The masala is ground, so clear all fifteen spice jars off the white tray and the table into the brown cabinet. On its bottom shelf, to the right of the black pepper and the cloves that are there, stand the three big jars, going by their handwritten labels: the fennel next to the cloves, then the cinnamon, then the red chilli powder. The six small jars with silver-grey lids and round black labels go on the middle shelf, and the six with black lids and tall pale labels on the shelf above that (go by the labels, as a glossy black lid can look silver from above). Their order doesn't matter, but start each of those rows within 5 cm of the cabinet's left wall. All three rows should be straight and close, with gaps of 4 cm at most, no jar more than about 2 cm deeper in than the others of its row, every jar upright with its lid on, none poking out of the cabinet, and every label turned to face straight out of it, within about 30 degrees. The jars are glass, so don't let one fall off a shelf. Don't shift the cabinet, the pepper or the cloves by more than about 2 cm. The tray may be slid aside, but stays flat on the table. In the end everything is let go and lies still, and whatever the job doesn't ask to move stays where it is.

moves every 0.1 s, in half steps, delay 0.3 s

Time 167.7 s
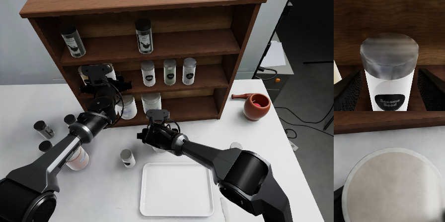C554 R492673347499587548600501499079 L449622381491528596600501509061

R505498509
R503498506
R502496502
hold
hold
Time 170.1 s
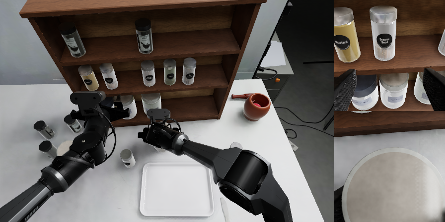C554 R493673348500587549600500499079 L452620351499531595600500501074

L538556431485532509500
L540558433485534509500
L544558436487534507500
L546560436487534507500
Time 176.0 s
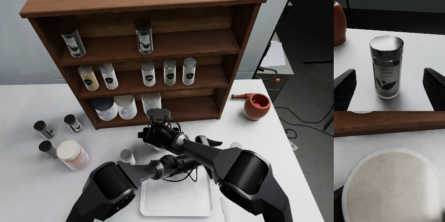C554 R493673348500587549600500499079 L554675329595519524524500403074

L541526512
R501490492 L542524506
R499476484 L540520502
R500458472 L534514499
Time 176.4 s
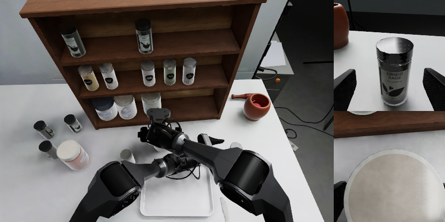C554 R493673348500587550600501499099 L557676332595517525525501403074

R501446462 L530512499
R500446458 L526510496498500502487
R502450458 L525510494498500502487
R514448473 L517508493498502502487
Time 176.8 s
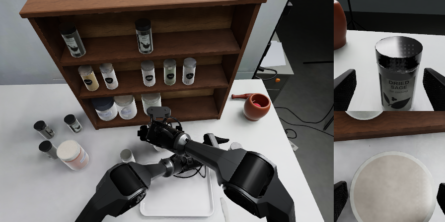C554 R493667347499586551600502498099 L563679334595517525525502403074

R527440488 L511508493498502504493
R538434497496498502500 L507506493498500504492
R548430504 L507506493498502504494
R554432507496498504500 L507506491
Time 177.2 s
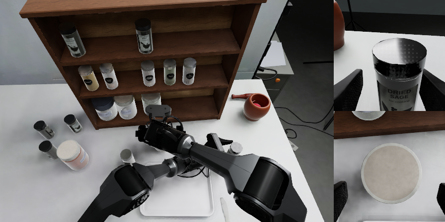C554 R494658342499586551600501499099 L566680335595516525525501403058

R556434503 L507504491498502502460
R558436499497498506500 L505502490500502502460
R559438495497498506500 L505502494500500502460
R561442491499498506500 L503502494500500502460
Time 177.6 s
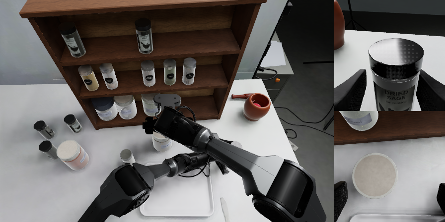C554 R502646342498587550600503499099 L566680335595517525525501403047

R564450486498500504500 L502502496500500502460
R564454484498500504500
R564454484500500504500 L500490500
R566454486501500506500 L498478500
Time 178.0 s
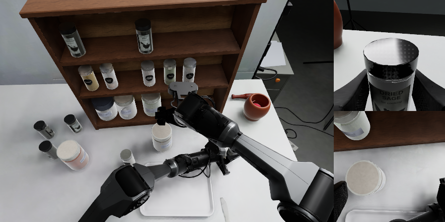C554 R512633342494586551600507500099 L567680334595517525525501403042

R565454488503500506500 L498468500
R565454490505502507500 L496460502
R563454490508502505500 L494452503
R563454492508502505500 L492452503500498496490
